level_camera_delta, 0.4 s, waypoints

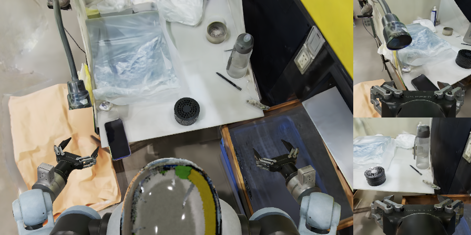R 301 1048 278, -26 57 78, 95 2 30, 104. L -327 1051 287, 24 57 78, 95 1 -30, 104. Camera 1215, -1 94 34, 100 1 0

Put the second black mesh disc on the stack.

R500532465494498500485
